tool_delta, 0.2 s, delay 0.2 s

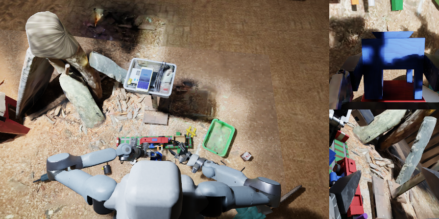R 41 1279 288, -81 15 56, 28 -74 61, 82. L -61 1383 231, 62 78 2, 78 -62 -4, 64. Camera 1568, 0 92 40, 100 0 0

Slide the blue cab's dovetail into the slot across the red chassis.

R497482495479500489501 L540545476479506472459
